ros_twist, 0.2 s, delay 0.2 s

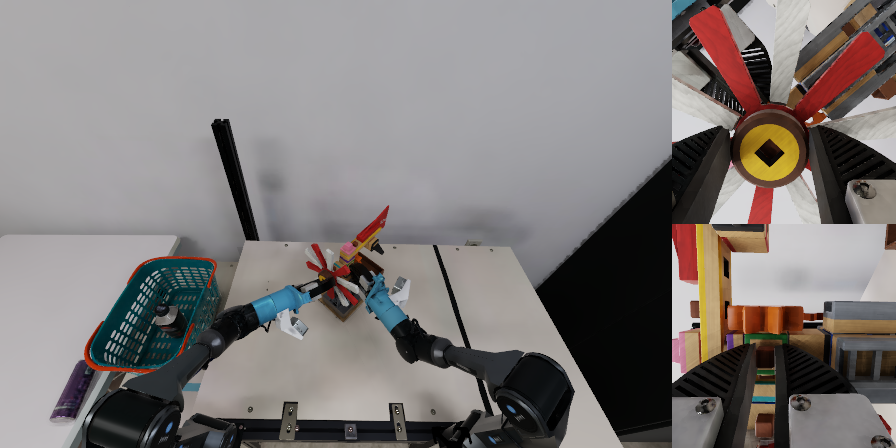R 365 -32 214, 85 52 1, 0 1 -100, 13. L 321 50 213, 56 -81 -18, 46 48 -75, 51. Camera -87 36 853, 70 -2 -71, 1 -100 3

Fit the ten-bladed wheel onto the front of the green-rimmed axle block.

right_twist: {linear: {x: -0.015, y: 0.023, z: -0.001}, angular: {x: -0.04, y: -0.02, z: 0.10}}
right_gripper: {position: 0.000}
left_twist: {linear: {x: 0.008, y: -0.004, z: 0.003}, angular: {x: 0.00, y: 0.00, z: 0.00}}
left_gripper: {position: 0.010}
